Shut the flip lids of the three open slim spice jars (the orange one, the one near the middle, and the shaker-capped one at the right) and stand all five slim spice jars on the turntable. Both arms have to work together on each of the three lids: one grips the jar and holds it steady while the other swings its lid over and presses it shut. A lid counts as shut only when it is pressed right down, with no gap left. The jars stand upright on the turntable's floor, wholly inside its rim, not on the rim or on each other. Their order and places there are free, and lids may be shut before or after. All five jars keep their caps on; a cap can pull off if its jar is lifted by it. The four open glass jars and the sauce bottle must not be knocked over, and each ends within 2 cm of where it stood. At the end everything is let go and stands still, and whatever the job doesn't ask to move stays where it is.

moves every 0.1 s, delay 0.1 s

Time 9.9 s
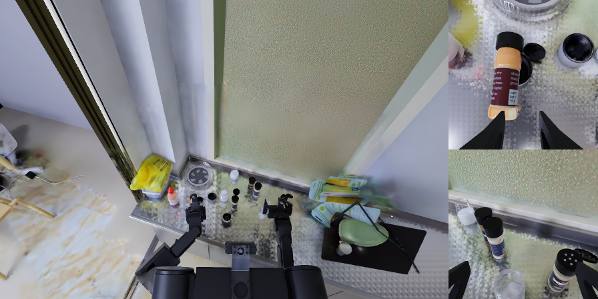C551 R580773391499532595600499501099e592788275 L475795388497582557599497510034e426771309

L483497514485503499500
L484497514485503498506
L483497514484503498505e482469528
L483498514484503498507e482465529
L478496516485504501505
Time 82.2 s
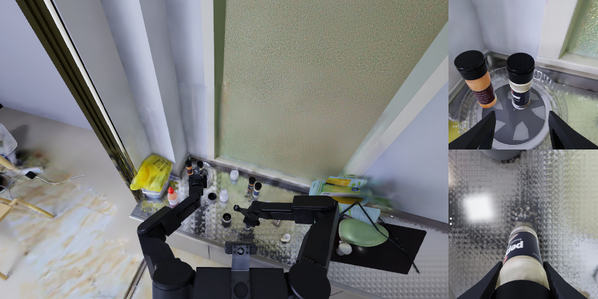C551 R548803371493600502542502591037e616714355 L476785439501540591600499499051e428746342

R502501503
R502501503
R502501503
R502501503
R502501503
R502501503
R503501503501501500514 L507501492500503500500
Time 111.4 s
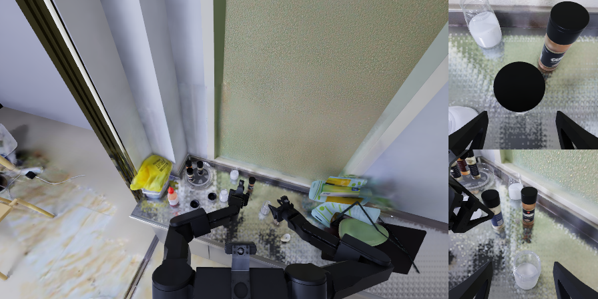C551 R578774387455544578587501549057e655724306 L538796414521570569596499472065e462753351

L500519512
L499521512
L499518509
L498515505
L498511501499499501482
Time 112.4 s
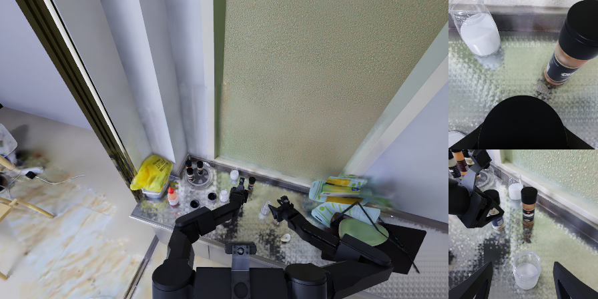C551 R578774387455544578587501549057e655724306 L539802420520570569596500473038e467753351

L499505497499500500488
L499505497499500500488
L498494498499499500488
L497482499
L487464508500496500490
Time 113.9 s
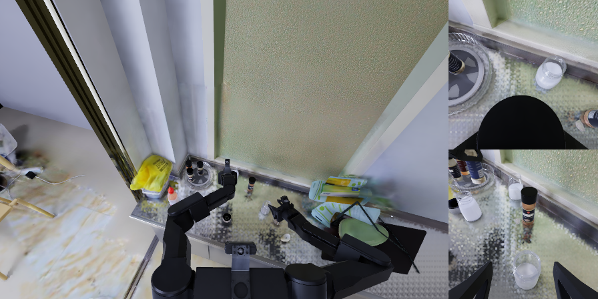C551 R578774387455544578587501549057e655724306 L514778435494572569600499509037e460739359

L471487521502491501490
L472488520502491500490
L467491522502488500490
L460492526502486501490
L472491520501490501490
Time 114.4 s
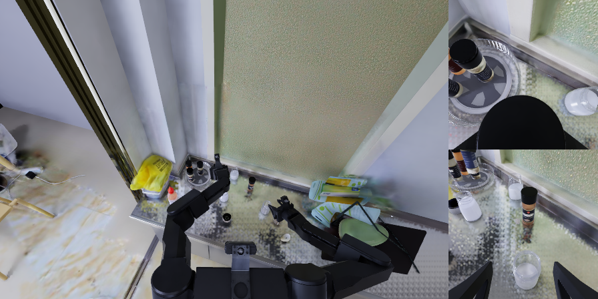C551 R578774387455544578587501549057e655724306 L498778444480572567596501528037e460737359

L480498517501492500490
L482506518502492499490
L476513519501489500490
L480525511500492500490
L490532504499496500490
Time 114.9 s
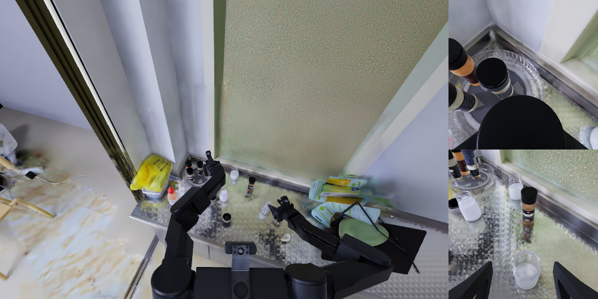C551 R578774387455544578587501549057e655724306 L487783452471570565591500541037e464737360

L496537500
L502530497
L499530495
L497528500
L498525498499499500504
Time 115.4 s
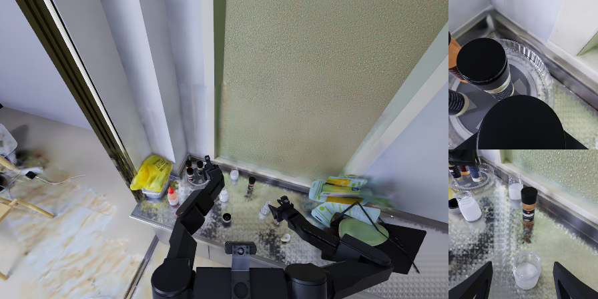C551 R578774387455544578587501549057e655724306 L487796453472569566592499540037e469741359

L499522495
L499510498
L497506498
L497506497498499500514
L498506497498499500505
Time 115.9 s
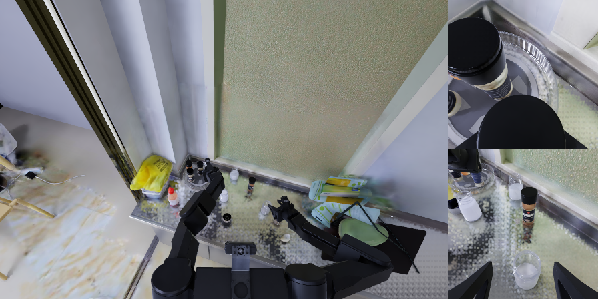C551 R578774387455544578587501549057e655724306 L488800452471570566591499540040e472741358

L498504497499499500511
L501501499500500500506
L503496496500500500505
L504493492
L510481486
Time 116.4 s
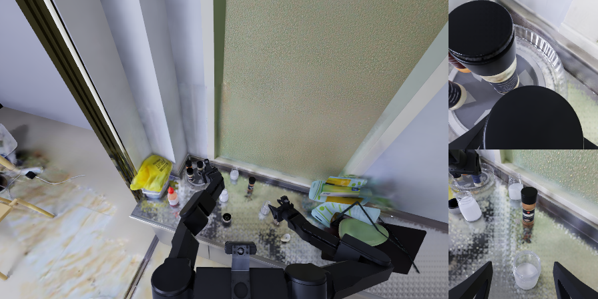C551 R578774387455544578587501549057e655724306 L489801449471572563590500543050e470742358

L508471481
L514467480504506501500
L524467479505509501500
L535476481507514501500
L539485485508518502500
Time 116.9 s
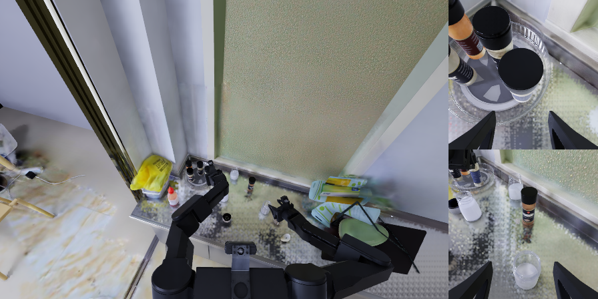C551 R578774387455544578587501549057e655724306 L497789439475569567593500536050e463746355

L523496489505513502500
L519497489505512502500
L521495490507514502500
L517497491505511501500
L521499488504512501500
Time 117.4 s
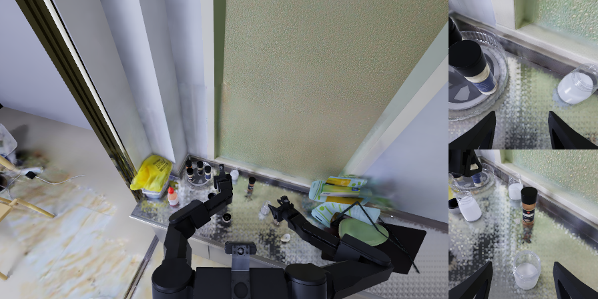C551 R578774387455544578587501549057e655724306 L511787434491563577599499513050e460749353

L526497489506515502500
L518498490505511501500
L519501489505511500505
L524501488506514501505
L517501489504510501500
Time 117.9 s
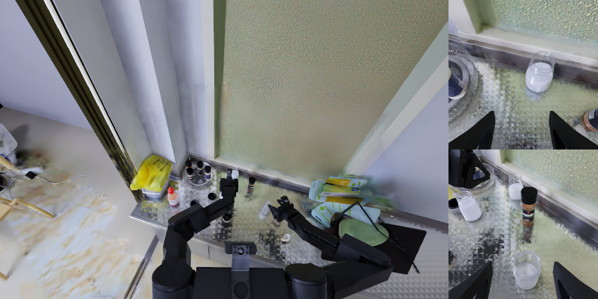C551 R578774387455544578587501549057e655724306 L524786429509555583600499490054e459752351

L519504489504511500500
L525504489507515500500
L517506489504510500500
L515511488503510500500
L523510489506514499500
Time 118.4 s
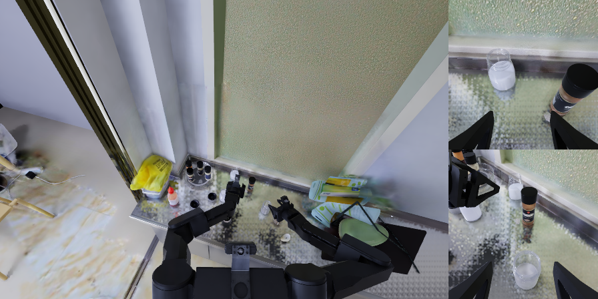C551 R578774387455544578587501549057e655724306 L536787424528548583595498470054e459755349

L516511491504510501500e500509493
L513515492502507501500
L514516495502507499500
L517512496502507499500
L515510497502506500500
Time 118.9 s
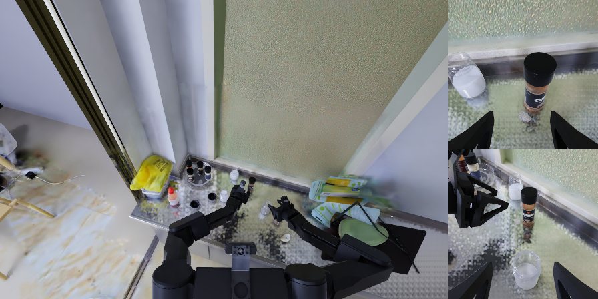C551 R578774387455544578587501549057e655724306 L546792421543541581588499453054e460757347

L509508498501504500500
L505508501
L504507504
L506506505
L506504506
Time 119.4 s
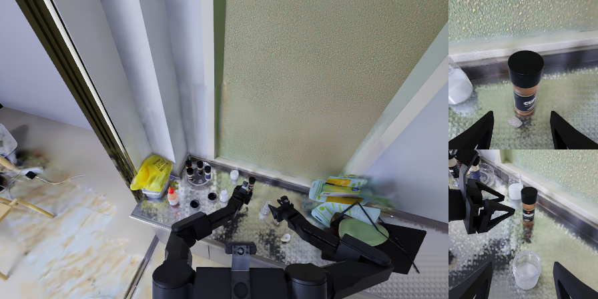C551 R578774387455544578587501549057e655724306 L549795421546541579587499450054e463758347

L504502507500501500500
L503501508
L501500509
L502497507
L502493505
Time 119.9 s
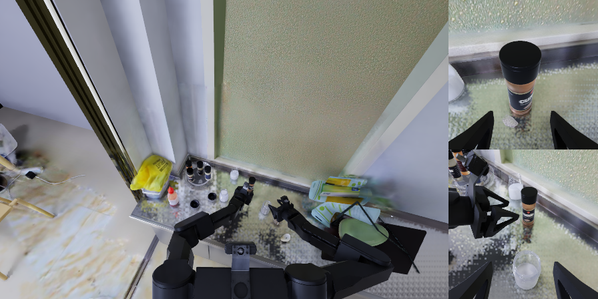C551 R578774387455544578587501549057e655724306 L551799422546542578586498450054e466758347

L501492505
L501492505
L501492505
L501492505
L501492505
L501494503
L500498501
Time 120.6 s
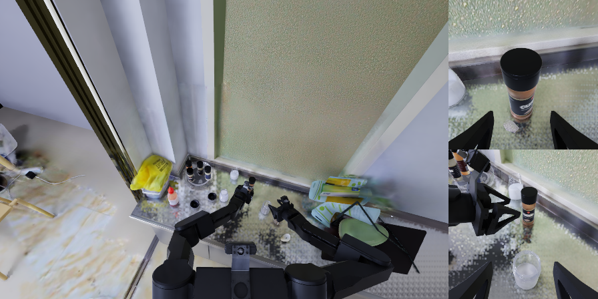C551 R578774387455544578587501549057e655724306 L551797423547541579586499449054e466757348

hold
hold
L503503507
L506506514
L507508519
L507509520
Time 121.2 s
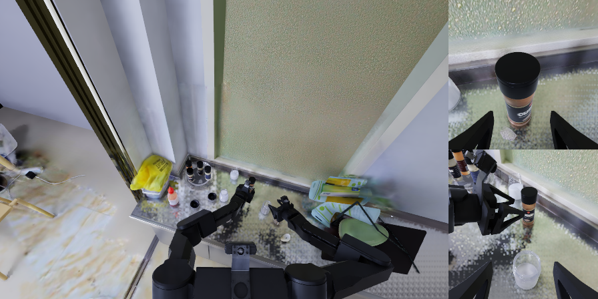C551 R578774387455544578587501549057e655724306 L555798426548540578585499448054e471755349

L504511521
L503512521
L501510518
L500509514
L497506509500499501493
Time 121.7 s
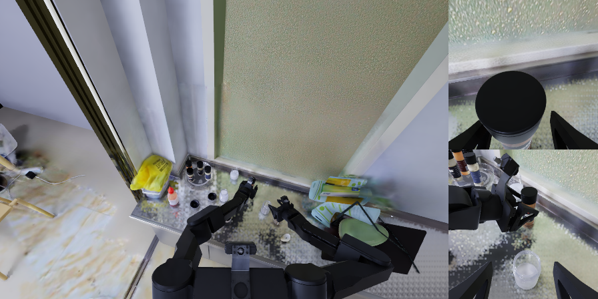C551 R578774387455544578587501549057e655724306 L559802434548540578585499448054e481752352

L495504505500499501493
L496502502500499501492
L497500502
L498500502500500500479
L499500502500500500480
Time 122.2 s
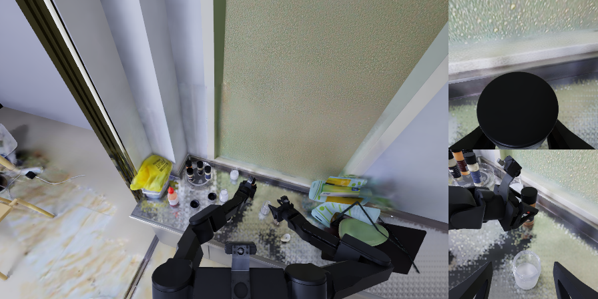C551 R578774387455544578587501549057e655724306 L558803435547541578586500448037e483751352

L498500502500499500488
L499500501500499500488
L500489500500500500488
L499478500
L485463501501499499490
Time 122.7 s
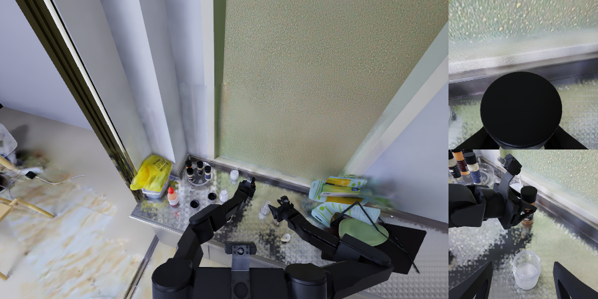C551 R578774387455544578587501549057e655724306 L558801435546543578586499450037e479750353

L466454505502497499490
L453450508503496499490e445489506
L454450506503496499490e449486505
L466458501503498499490
L473468498503499498490
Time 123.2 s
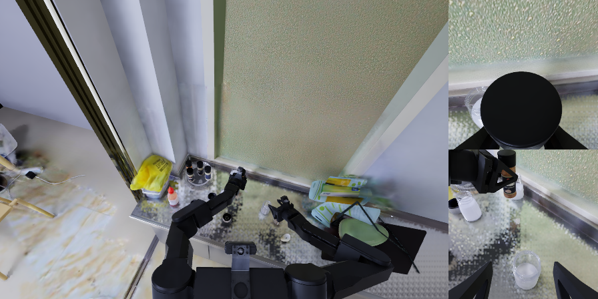C551 R578774387455544578587501549057e655724306 L538781439538542582591500458037e461747354

L471479497501498499490
L478485499
L472489500502497500490
L468490499501496500490
L460491499501496500490
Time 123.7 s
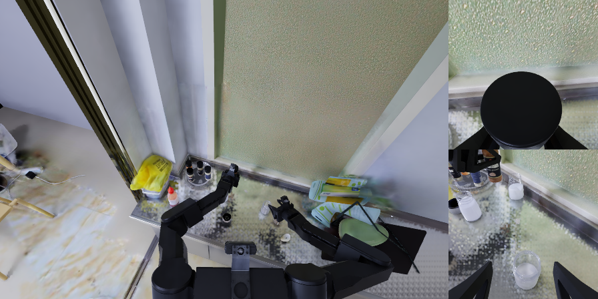C551 R578774387455544578587501549057e655724306 L527775438535541584592500461037e450745353

L468496500501497500490
L470501497500497500490
L469503495499497499490
L463504493499496499490
L467509495499496500490
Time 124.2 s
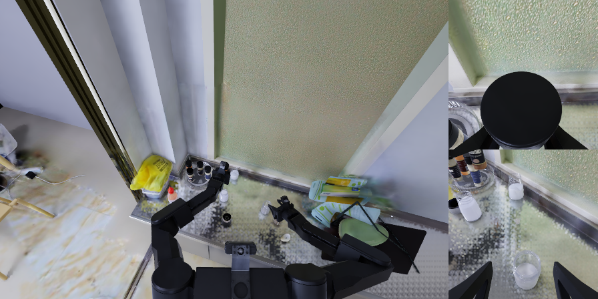C551 R578774387455544578587501549057e655724306 L512771439530539587595500467037e440743350

L468511494498496500490
L468509493498497500490
L463507492499496500490
L466509494499496501490e481506484
L468510494499496500490e483507484
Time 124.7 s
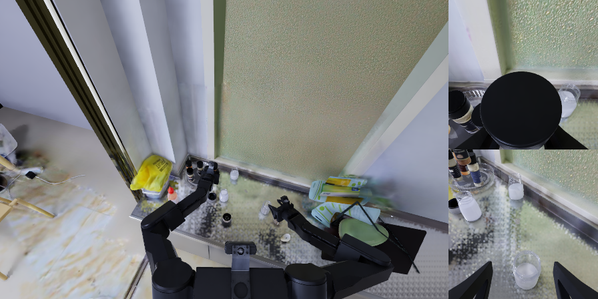C551 R578774387455544578587501549057e655724306 L495772440523540589597501475037e430743345

L468510493499497499490
L463510493498497500490
L465509495499496501490
L472519498499496501490
L478530500498497500490
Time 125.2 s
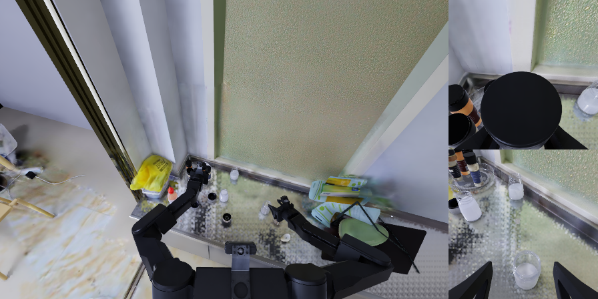C551 R578774387455544578587501549057e655724306 L483772440519538590598500479037e424744341

L475539501497497500490
L478545504497496501490
L489548505497498501490
L500550506497499500490
L502537500497499500490
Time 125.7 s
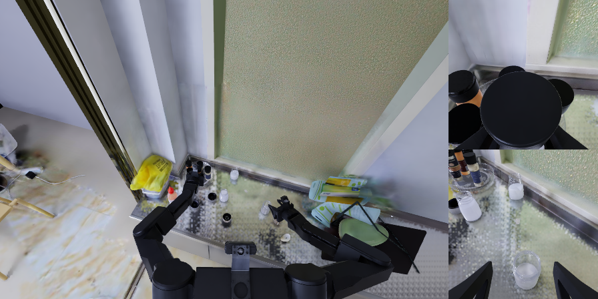C551 R578774387455544578587501549057e655724306 L477786444518538591598500481037e426747340

L498537496496499500490
L496539496
L494538496497498501504
L497533492497499501500
L501521492
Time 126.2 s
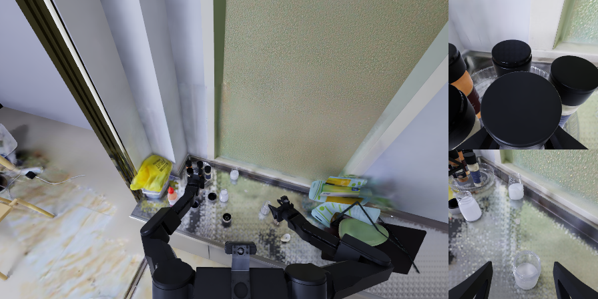C551 R578774387455544578587501549057e655724306 L477797445517539591598499482037e431750341

L501514494
L501511494498500500514
L502510493498500500506
L503510493498501500511
L503510493498501500506
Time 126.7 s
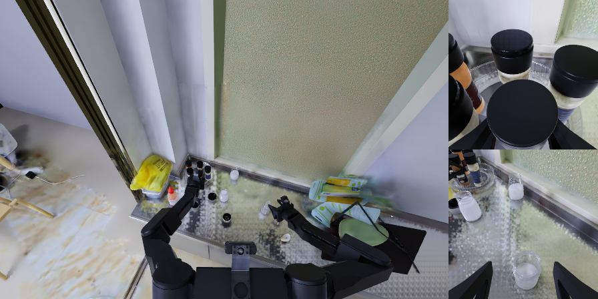C551 R578774387455544578587501549057e655724306 L476798445516539591598500482046e431751340

L501507488498500500505
L499503484
L498492475
L490484469
L489487476e476503478
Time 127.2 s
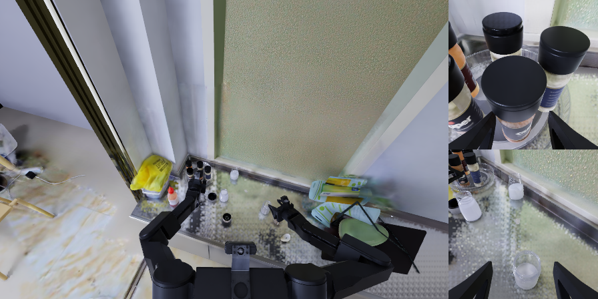C551 R578774387455544578587501549057e655724306 L476798437516542590599499483050e427752336

L494480473e477501478
L496469468
L498462470503503500500
L492466479503501500500
L498479490
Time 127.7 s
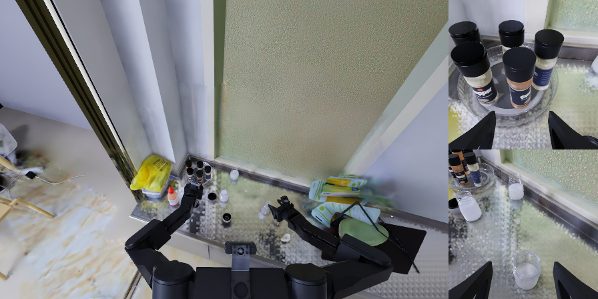C551 R578774387455544578587501549057e655724306 L473788424516542589599500483050e417751328

L501490494
L497498498
L495500498
L495499499
L495499499
L495499499
L496499500
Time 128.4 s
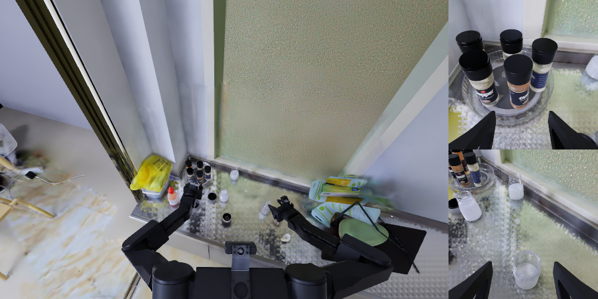C551 R578774387455544578587501549057e655724306 L474786423517541590598499482050e415750326

hold
hold
hold
hold
hold
